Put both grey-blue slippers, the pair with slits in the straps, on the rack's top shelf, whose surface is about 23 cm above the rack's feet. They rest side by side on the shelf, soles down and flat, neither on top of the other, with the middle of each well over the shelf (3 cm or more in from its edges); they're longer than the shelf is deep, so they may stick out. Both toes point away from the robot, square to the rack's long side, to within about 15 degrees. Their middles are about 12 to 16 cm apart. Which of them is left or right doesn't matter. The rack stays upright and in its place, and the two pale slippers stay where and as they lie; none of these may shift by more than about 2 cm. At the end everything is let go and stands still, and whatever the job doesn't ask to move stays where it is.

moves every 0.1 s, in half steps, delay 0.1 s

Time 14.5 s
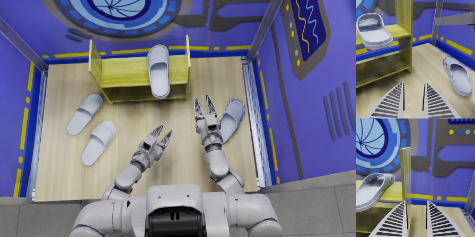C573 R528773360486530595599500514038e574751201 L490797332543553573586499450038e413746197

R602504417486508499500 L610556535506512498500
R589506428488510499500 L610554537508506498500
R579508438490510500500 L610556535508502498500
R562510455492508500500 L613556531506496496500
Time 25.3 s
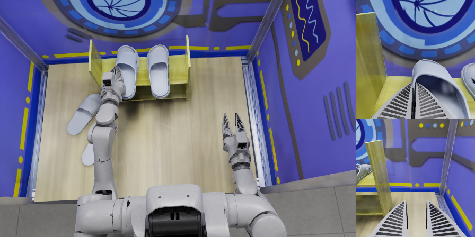C573 R556773342496538592600500504038e578727180 L429780401495545589600500505003e420765248

L502506498
L502504498
L502504498
L502502498
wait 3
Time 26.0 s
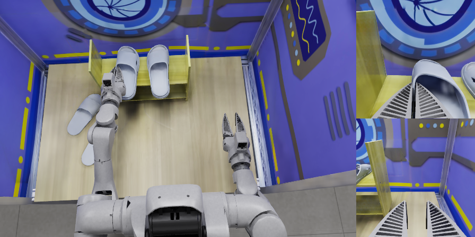C573 R556773342496538592600500504038e578727180 L430781401496545589600500505003e420765248

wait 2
L500502500500498500538
L500500500500498500538
L501492484500500500527
L500484466500500500505
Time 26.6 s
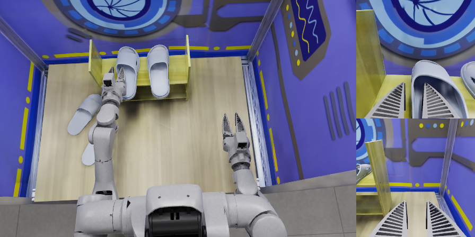C573 R556773342496538592600500504038e578727180 L430780401496545589600500505036e421765247

L501476444
L501470430
L502464416
L502462408
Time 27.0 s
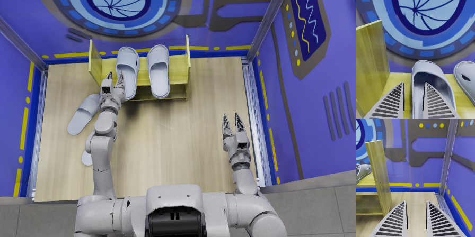C573 R556773342496538592600500504038e578727180 L431773388496545589600500505038e422765238

L502466416
L501472426
L500480446e496492458
L500486458e491492468
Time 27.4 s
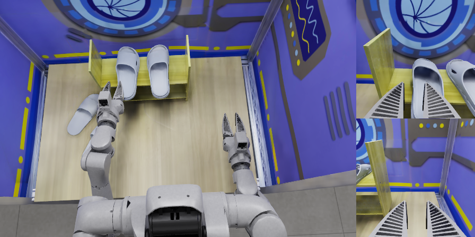C573 R556773342496538592600500504038e578727180 L432767374497545589600499504038e423765229

L493494478
L494500492
L496502498
L496502498
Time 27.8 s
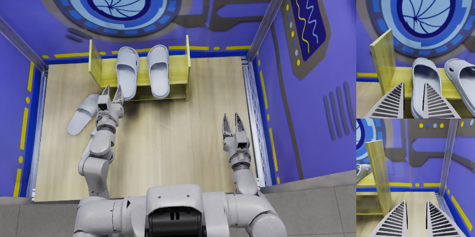C573 R556773342496538592600500504038e578727180 L432766371496545589600500505038e422764226

L496502498
hold
hold
hold
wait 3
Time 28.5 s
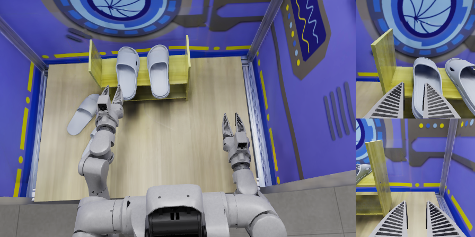C573 R556773342496538592600500504038e578727180 L432766371496545589600500505038e422764226

hold
hold
hold
hold
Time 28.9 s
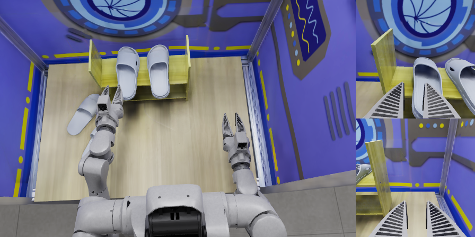C573 R556773342496538592600500504038e578727180 L431766371496545589600500505038e422764226

hold
hold
hold
hold
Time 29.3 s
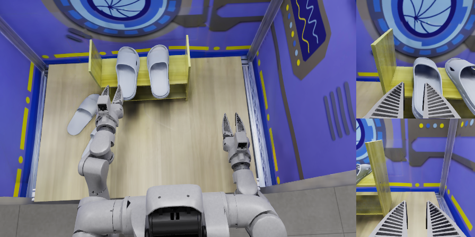C573 R556773342496538592600500504038e578727180 L431766371496545589600500505038e422764226

done
